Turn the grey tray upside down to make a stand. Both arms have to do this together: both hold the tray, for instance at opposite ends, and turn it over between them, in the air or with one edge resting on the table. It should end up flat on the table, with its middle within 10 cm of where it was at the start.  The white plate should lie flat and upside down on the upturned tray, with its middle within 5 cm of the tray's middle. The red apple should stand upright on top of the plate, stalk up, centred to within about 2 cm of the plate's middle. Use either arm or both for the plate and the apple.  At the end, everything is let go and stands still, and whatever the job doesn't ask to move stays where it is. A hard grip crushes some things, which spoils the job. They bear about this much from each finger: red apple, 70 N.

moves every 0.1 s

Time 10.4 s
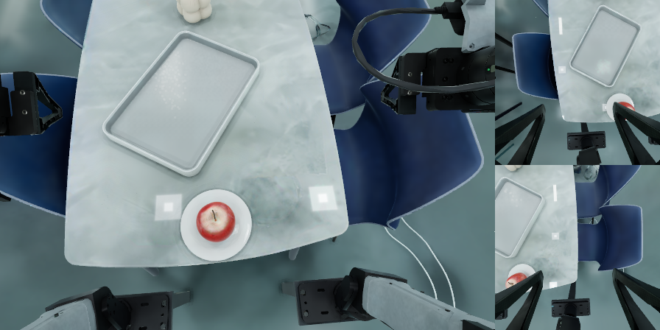C567 R565575314494589545600504505098 L429577302495588547599500510099

L498510509498493497494
L496519518496487495494
L496529524494481493491
L496534524493478492493
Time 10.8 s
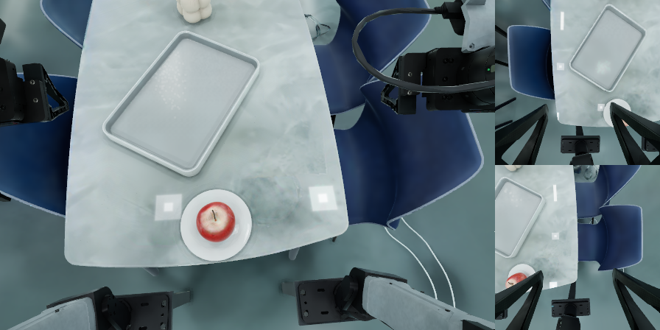C567 R565575314494589545600504505098 L428582308495590543598495521089

L496534523493475493491
L496533522494474494494
L497535521494473495491
L498536519494473495493
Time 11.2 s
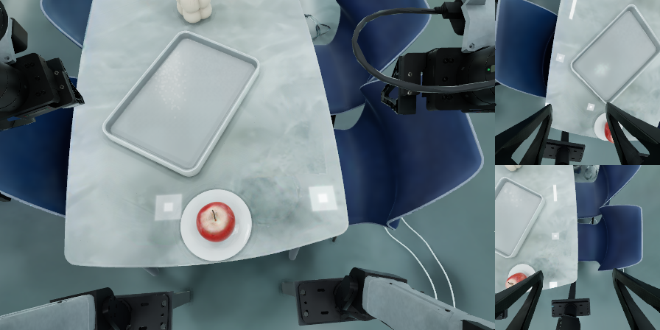C567 R565575314494589545600504505098 L428593316492593535590491543077

L498537518494472496490
L499538517495472496493
L499539515495472497490
L500540514495472498493
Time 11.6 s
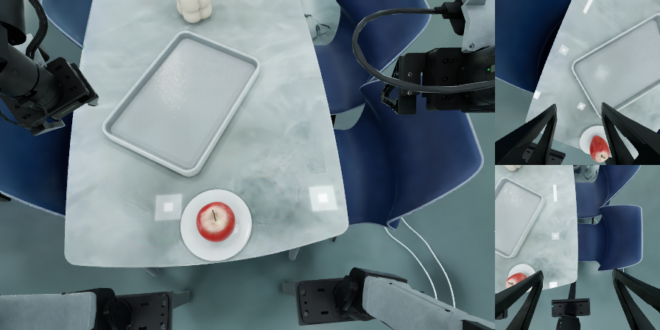C567 R565575314494589545600504505098 L429605322489596527576491565064

L500541512496472499491
L501541511496472500494
L501542508496472501490
L501539508497473501493
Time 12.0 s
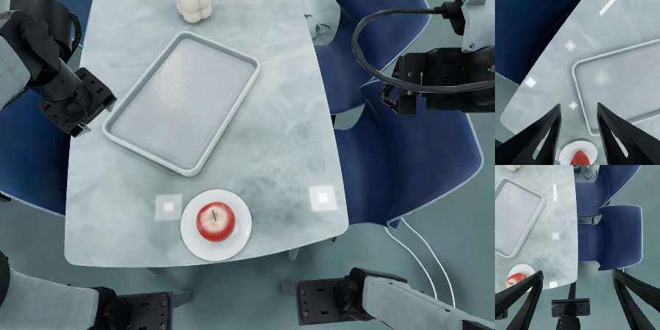C567 R565575314494589545600504505098 L430618327484597520557493582052

L500529504498478502500
L498525502499484502500
L497522501500489502500
L496522500499492502500
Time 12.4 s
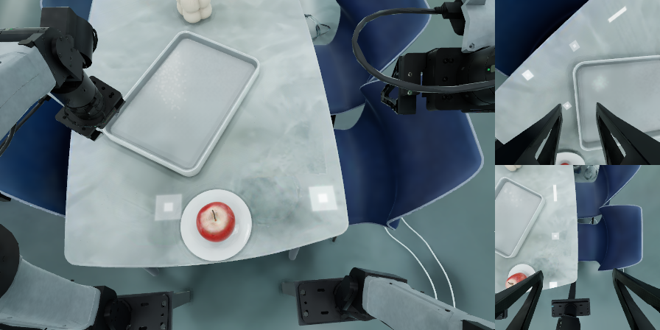C567 R565575314494589545600504505098 L431625328482597517544493589050

L497521499498494502500
L498518500499496502500
L498516499499497502500
L498514499499497502500
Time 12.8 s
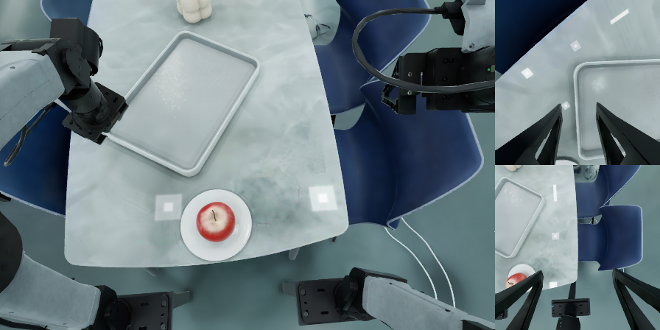C567 R565575314494589545600504505098 L430630329481597516541493591050

L499514499498497502500
L499514499498497502500
L498513499499498502500
L498510499499498502500
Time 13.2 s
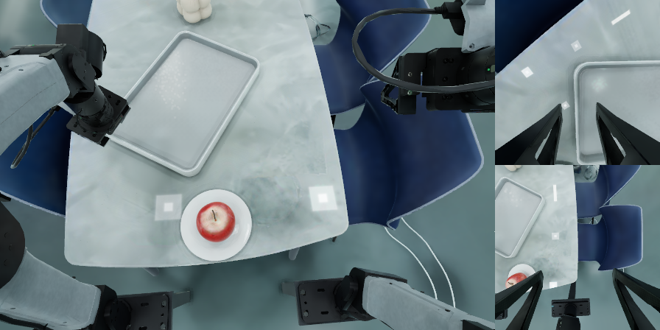C567 R565575314494589545600504505098 L430632329481597515539493592050

L498507499499499502500
L498506499
L498505499
L498505498
L498506498
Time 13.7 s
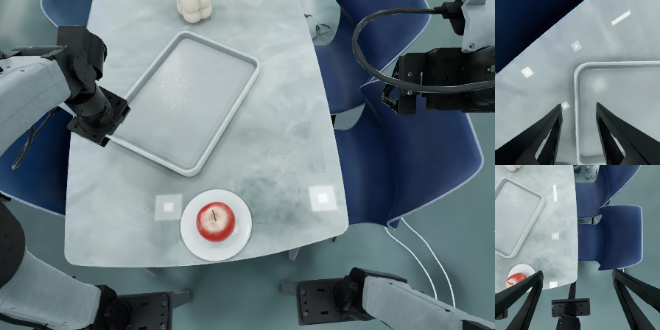C567 R565575314494589545600504505098 L430633329480597515539493592050

L499505499
L500503499
hold
hold
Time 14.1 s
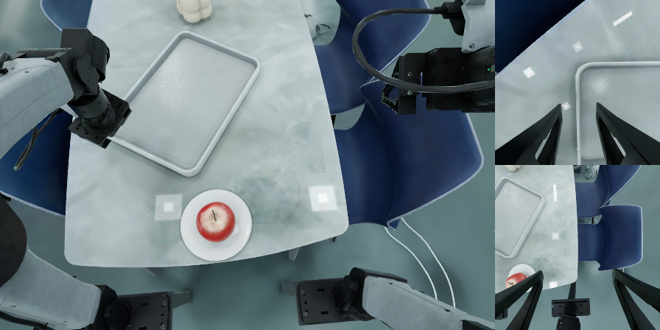C567 R565575314494589545600504505098 L430634329479597514539495592050

hold
hold
L501512501
L502522501
L502521499
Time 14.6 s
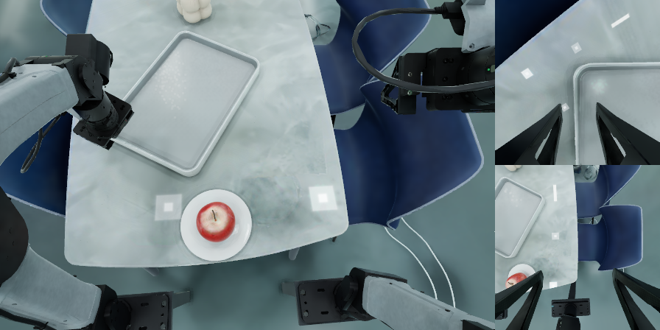C567 R565575314494589545600504505098 L430638329479597515539494592050

L500520498
L498516502
L497517502
L496515500
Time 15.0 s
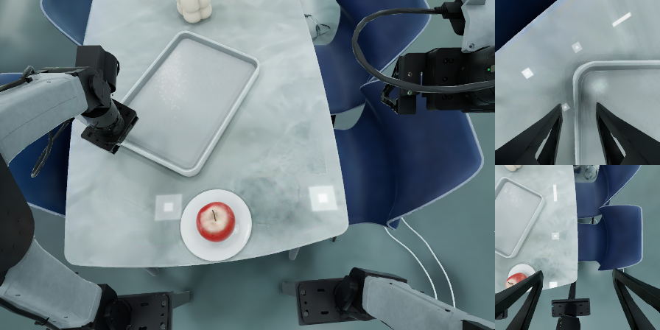C567 R565575314494589545600504505098 L430644330479597515539494592050

L496512500
L496510500
L497508500
L497509500
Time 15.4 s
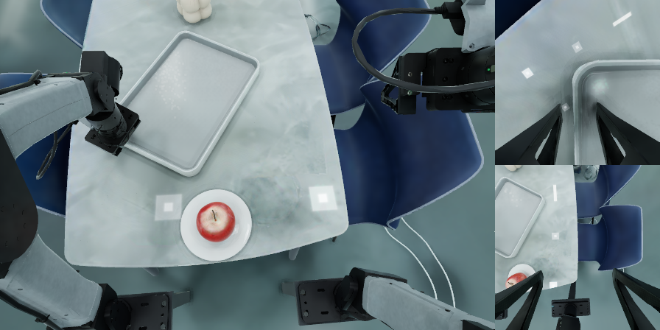C567 R565575314494589545600504505098 L430647331479597515539494592050

L496509500
L495509500
L496509498498500500460
L496509496497500500460
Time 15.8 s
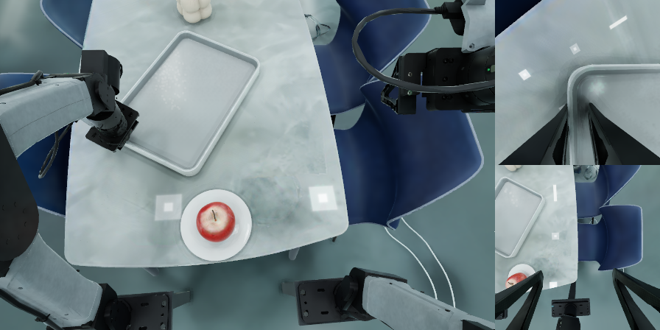C567 R565575314494589545600504505098 L430647333478596518539491592020

L496510492495500500471
L499511493495500498489
L499511493496500498492
L499511493496500498492
L499511493496500498492
L499511493496500498492
L499511493496500498492
L499511493496500498492
L499511493496500498492
L499511493496500498492
L499511493496500498492
L499511493495500498492
L499511493496500498492
R497503514499500501494 L500500494496500498492
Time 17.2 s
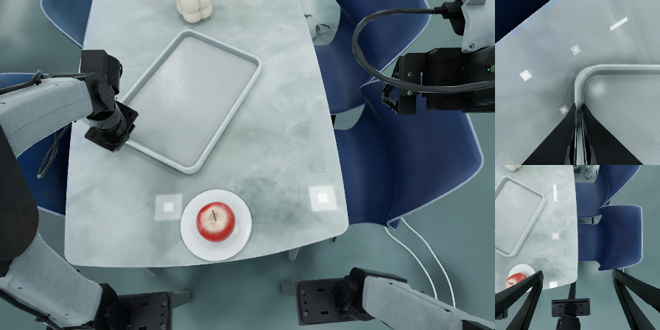C567 R565575314494590544600504505097 L429647333477596518539492592009

R493505529497500502494 L501490494496500498492
R493504528 L501489497497500498492
R491501532500500501495 L495488507499507498492
R490497534502500501495 L489488516501513499492
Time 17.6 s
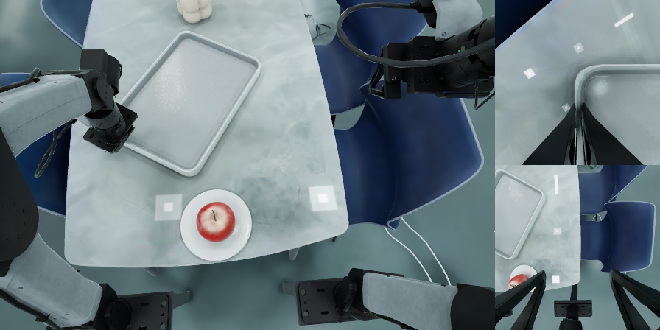C567 R562580323491592538600507506090 L429646331477596514539496592009

R491494529503501501500 L489489517501513498492
R490501531501501501494 L489490519501517498492
R488502534501501501494 L490491522501520498492
R490500529 L493491519501518498492
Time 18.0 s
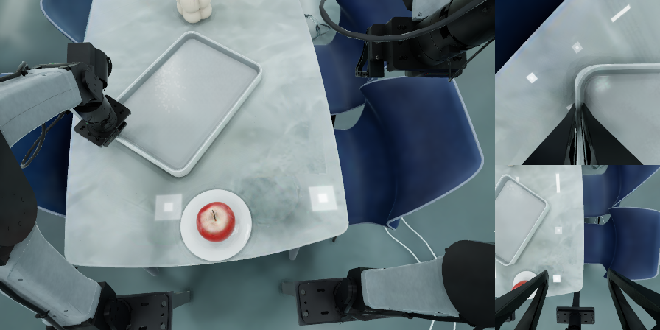C567 R558583332490593535599508507083 L424646334479597515549497587009

R489504529501501501495 L494491521501519498492
R486504532501501501495 L494491524502521497492
R488501528 L495491522502518497492
R486507529501501501495 L495491522502520497492
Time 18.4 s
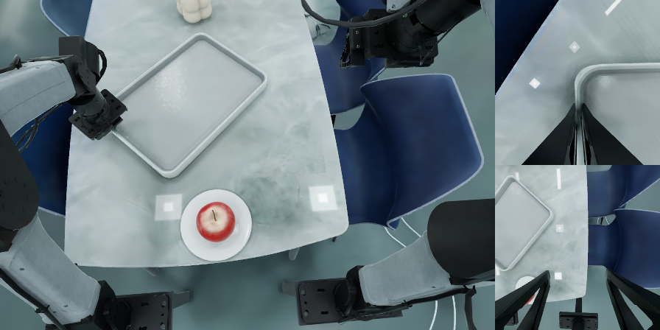C567 R554587340489594532599510507078 L422646339481597517561498580009

R484508531501502500495 L496490525502522497492
R486504527 L497490522502519497492
R484509527501501500494 L499491523502520497492
R483510529501502501495 L499490526503521497492
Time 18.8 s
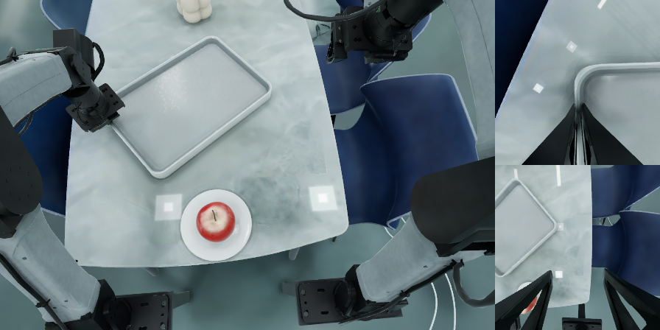C567 R550592348488595530599510507071 L420646344484597519572499570009

R486506525 L500491523503518497492
R483511525501501501495 L500490524503519497492
R481512527501501500495 L501489526503521496492
R483508523 L501490523503518496492
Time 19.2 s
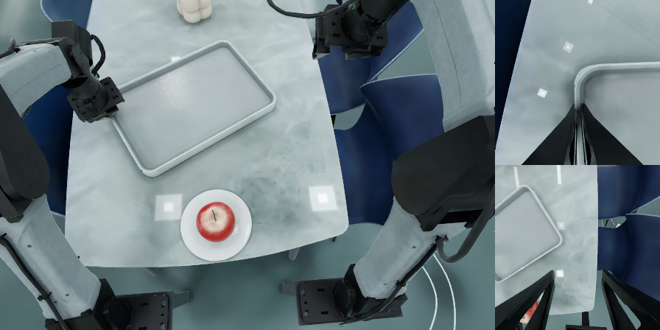C567 R544598354488595528599511506066 L420647349487597520581499558009

R481513523501501500495 L502490524503519496492
R481515525501501500495 L504490527503520496492
R484510522 L504490523504517496492
R481515521501501500495 L505491524504519496492
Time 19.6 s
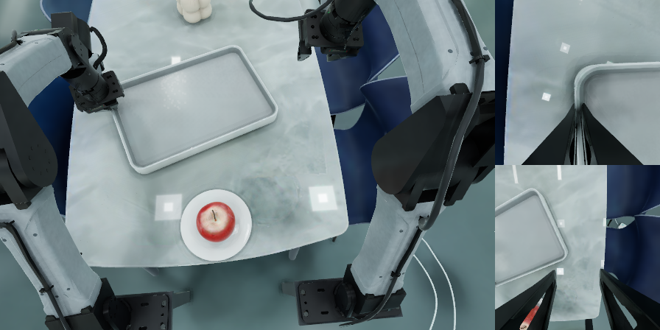C567 R539605360488596525599511507060 L420647355490597521589499546009

R479517523501501500495 L507491526503521496492
R482511520 L506491523503518496492
R480517519 L509492523504519496492
R478519520501502500500 L512492525503521496492
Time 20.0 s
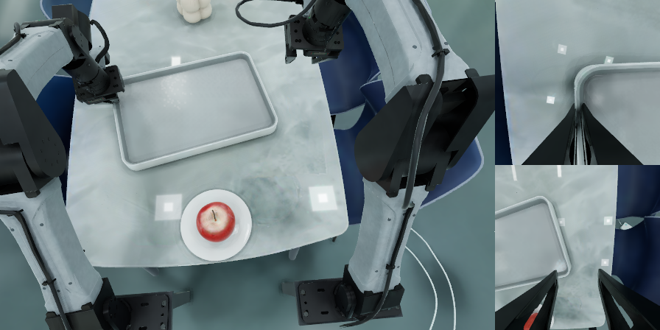C567 R533612365487596523599511507057 L420647360494597521594499533009

R482513517 L511492522503518496492
R479518516500501500492 L512492523504519495492
R478521517501501500492 L516493525503521495492
R482515515 L516493522504518495492
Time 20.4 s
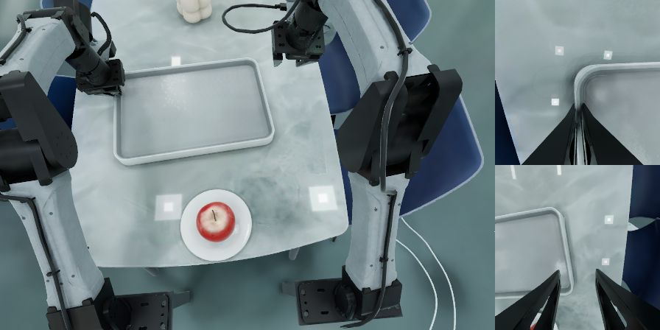C567 R527619368487597521599511506050 L421647366497598521598499520009

R483519513501501500500 L515495515504514495492
R485518513 L513496509504510495492
R486518514502501500500 L511497508503508496492
R489514509 L510497507503507496492
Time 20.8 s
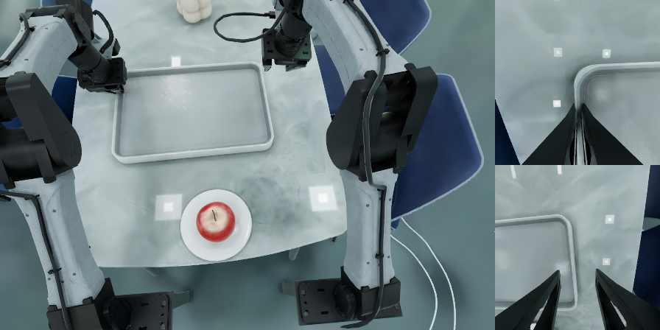C567 R522626371487597520599512506050 L422647367499598522599498516009

R492515507 L510498507503507496492
R494511509 L510499507503507496492
R496512506 L510500507503507496492
R497515502 L510501507503506496492
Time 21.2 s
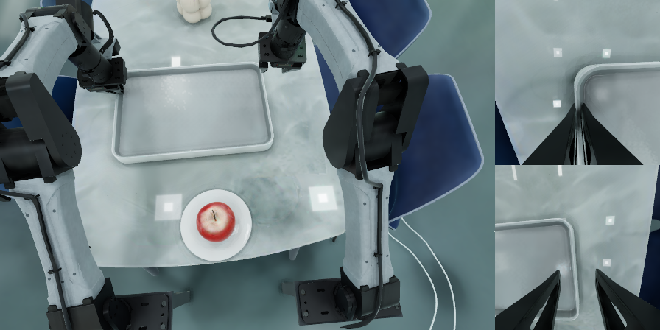C567 R521629373487597522599512506050 L422647367499598522599498515009

R497515501 L510501506503506496492
R497513501 L510502506502506496492
R497513501 L509503504502506496492
R496513501 L509503504502506496492
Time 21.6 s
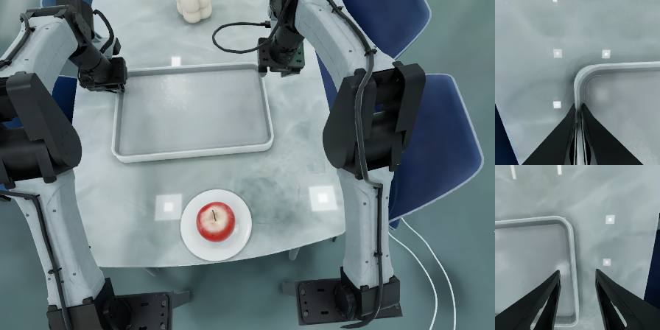C567 R521633373487597522599512506050 L422647368499597523599498514009

R496509502 L509503504502506496492
R497508501 L509503503501505496492
R497507501 L509503503501505496492
R498506501 L509503503501505496492
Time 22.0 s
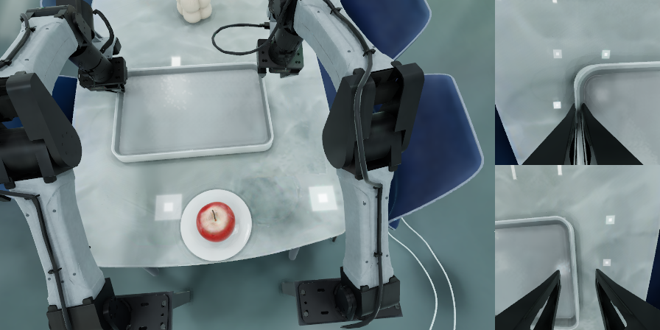C567 R521633373487597522599512506050 L422647368499597524599497514009

R498505501 L508503503501505496492
R498505501 L507503502501504497492
R498505501 L506503501500503497492
R498505500 L505503500
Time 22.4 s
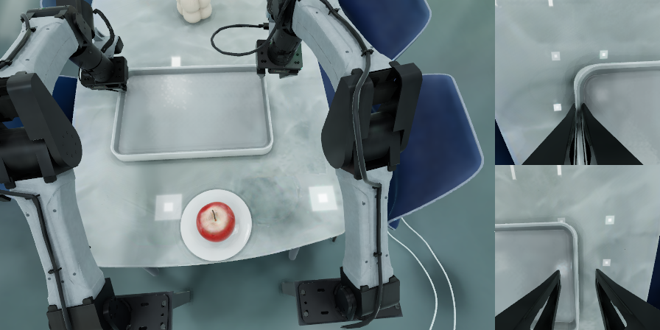C567 R520634373487597522599512506050 L423647369502597525599495509009

R499503500 L504503499
L503503499
L502503499
L502503499
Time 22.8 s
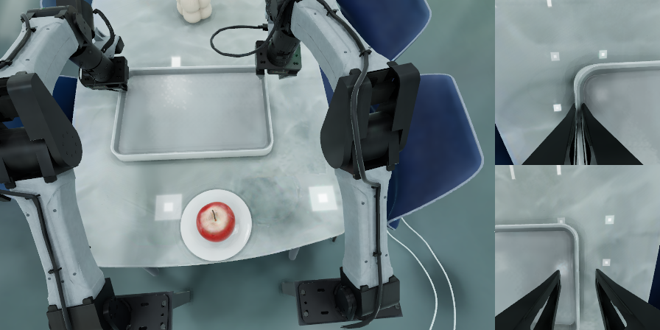C567 R520635373488597522599511506050 L424647369503597526599495509009

R499512504 L501505499499499499508
R497522507 L501508499
R498522504 L500508499
R498523501 L500510498
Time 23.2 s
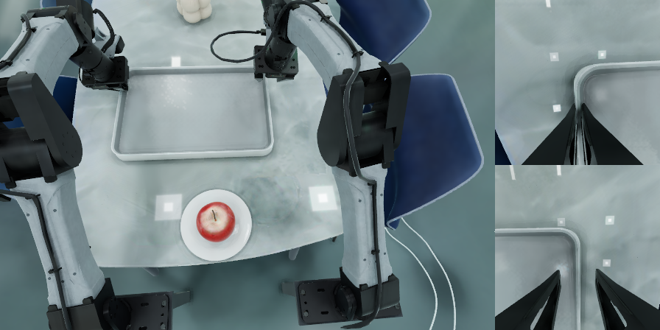C567 R519641375488597522599511506050 L424647370504596526599494508009

R498518502 L499512498
R497515503 L498513497
R498514502 L497514496497498501500
R499513501 L497514495497498501514
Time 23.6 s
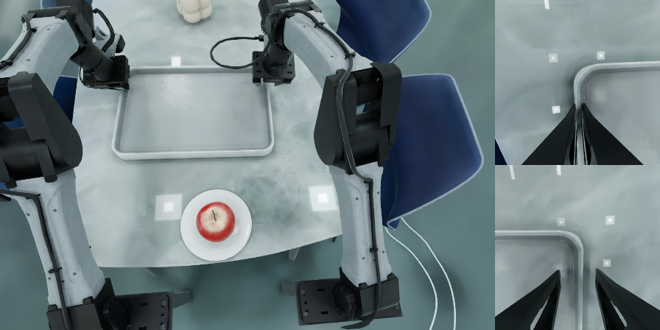C567 R519646376488597522599511506050 L425647371505596527599492507012

R499510502 L496514495497498501505
R499508501 L496513494496498502500
R499508502 L494513492496497503500
R499508502 L493513492496497504500
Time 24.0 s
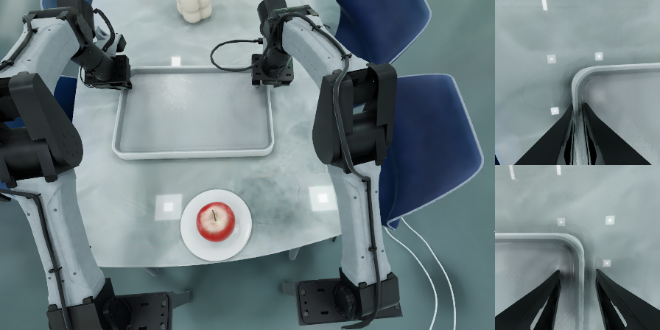C567 R518648377488597522599511506050 L425647371507596528599491507016

R499509501 L493513492495497503500
R499509500499499500495 L493513492495497503495
R500509498498499499495 L493513492496497504495
R500509498498500499495 L493513492496497503495
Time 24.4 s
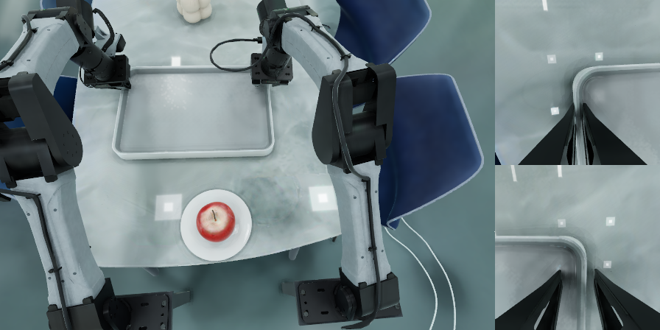C567 R518648378487596524599512506045 L425647371507596529599491507012

R501509498498500499495 L494513492495497503495
R501509498498500499495 L495513491495497503495
R502509498498500499495 L495513492495497503495
R503509498498500499495 L495513492495497503495
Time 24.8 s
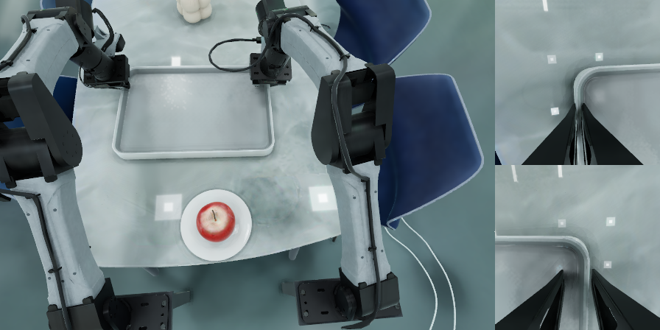C567 R517648378487596524599512506038 L425647371507596529599491507009

R504509498497500499495 L495513492495497503495
R504509498497500499495 L495513492495497503508
R505509498498500499495 L495513492495497503500
R504509498498500498495 L495513492495497503500
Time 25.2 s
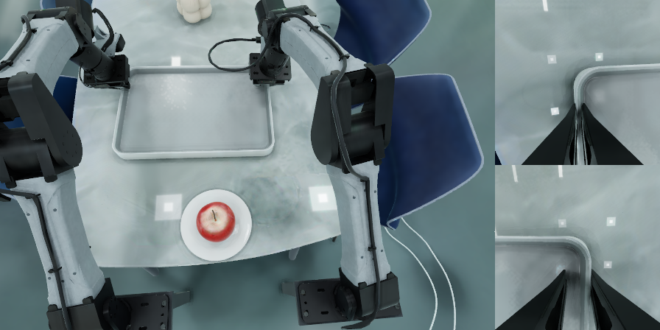C567 R517648378487596524599512506032 L425647371507596529599491507009

R504509497498500498495 L495513492495497503500
R504510497497500499495 L495513492495497503500
R503509497497499499495 L495513492495497503500
R502509497497499499495 L495513492495497503500
